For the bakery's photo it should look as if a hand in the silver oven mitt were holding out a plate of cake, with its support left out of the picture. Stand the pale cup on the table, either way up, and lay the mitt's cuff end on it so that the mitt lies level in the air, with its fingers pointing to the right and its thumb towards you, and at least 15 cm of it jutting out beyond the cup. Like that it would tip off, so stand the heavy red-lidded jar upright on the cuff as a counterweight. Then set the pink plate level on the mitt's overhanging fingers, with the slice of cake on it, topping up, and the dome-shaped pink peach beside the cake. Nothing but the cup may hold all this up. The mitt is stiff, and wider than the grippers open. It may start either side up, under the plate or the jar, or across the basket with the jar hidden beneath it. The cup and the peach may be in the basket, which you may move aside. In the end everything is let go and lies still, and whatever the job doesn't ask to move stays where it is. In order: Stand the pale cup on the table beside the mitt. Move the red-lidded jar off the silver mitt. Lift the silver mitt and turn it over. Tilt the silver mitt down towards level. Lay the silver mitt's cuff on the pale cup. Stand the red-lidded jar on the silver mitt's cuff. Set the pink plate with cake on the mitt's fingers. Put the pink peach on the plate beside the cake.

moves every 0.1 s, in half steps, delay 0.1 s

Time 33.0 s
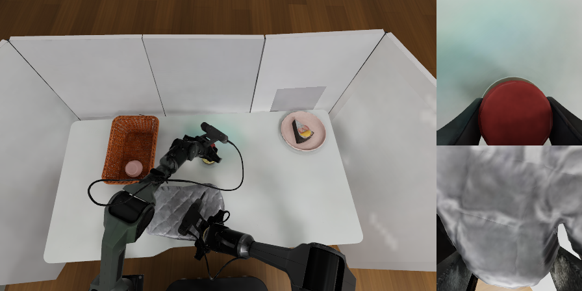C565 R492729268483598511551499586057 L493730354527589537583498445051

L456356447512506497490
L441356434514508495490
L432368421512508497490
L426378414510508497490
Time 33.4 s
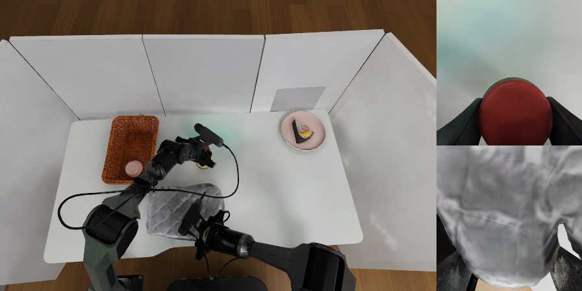C565 R492729268483598511551499586057 L487714343528589536581498442051

L424390408510508497490
L423398404510510497490
L421412398510510497490
L419426394508510497490
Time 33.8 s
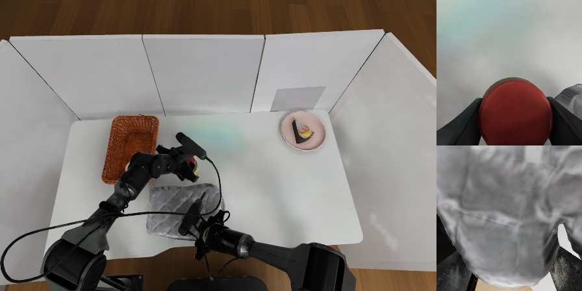C565 R492729268483598511551499586057 L475700327529589534578498438051

L418444390508510497490
L418458386508510497490
L420474388508510497490
L424484392508510499490
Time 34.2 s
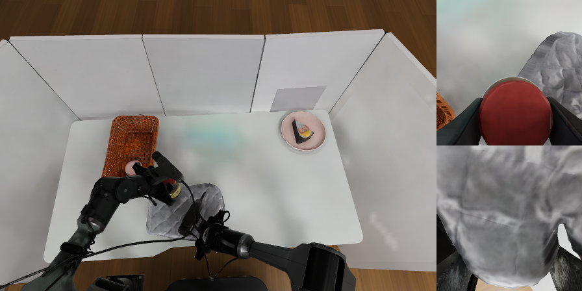C565 R492729268484598511551499586057 L461694308532589533575498434051

L449506428508506499490
L475528462508504497490
L493536489508502497490
L500532506510500497490
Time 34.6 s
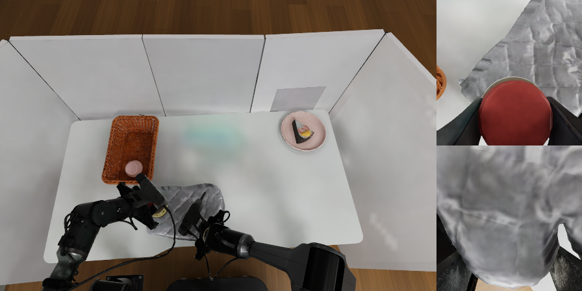C565 R492729268484598511551499586057 L452699295533589531572497431051

L499518514510498497490
L499512516510498497490
L499506512506498496490
L499502508
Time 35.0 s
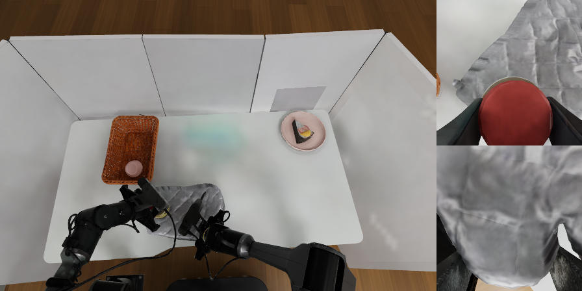C565 R492730268484598511551499586057 L453703295534588534572499430051

L498500506
L498498504
L498498504
L498498504
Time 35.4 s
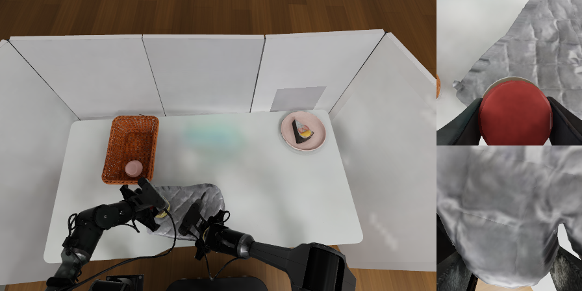C565 R492729268484598511551499586057 L453703296534588534572498430051

L498500504
L498500504
L498498504
hold
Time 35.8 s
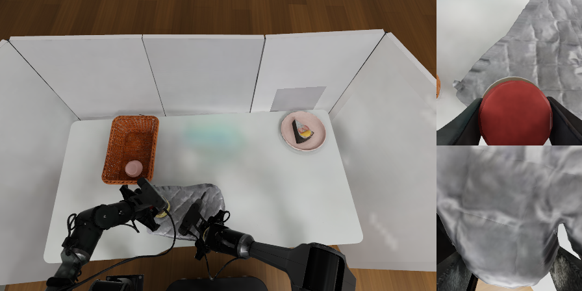C565 R492729268484598511551499586057 L453703296535587534572498431051

hold
L500498502502500502532
L498498502502500502532
R500500500500500500522 L489480487498500500523
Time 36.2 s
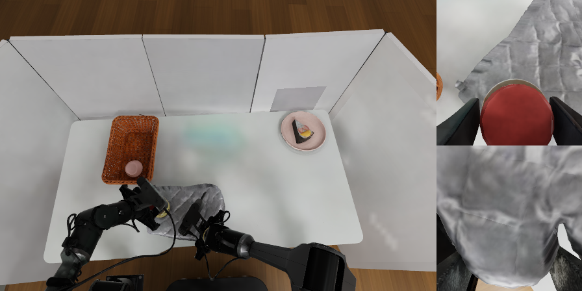C565 R492729268484598511551499586057 L452703297534587537573500432076

R500498500500500500522 L480464466494504500506
R498498500500500500515 L463434463490500501500
L449414462490498503500
R513484493 L431438515485486507500
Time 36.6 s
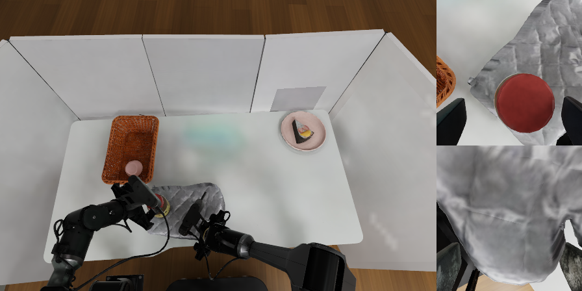C565 R493730268484598511551499586077 L448695296534586537574500433082

R527470484 L421470562479472509500
R537428485500504500500 L419512596477462508500
R541394489500506500500 L416546608473456508500
R572424529498536506500 L425582599473454508500
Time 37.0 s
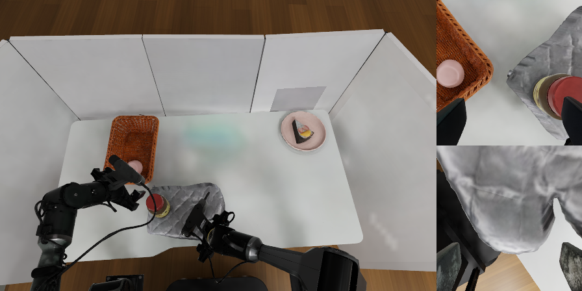C565 R497720266484598512552499586077 L434690310524591534585498447082

R595464569497564516500 L431604591475454508500
R615506601496586522500 L440624580477454508500
R623528607496592524500 L444632574479456509500
R618530609498592526500 L449628568481458509500
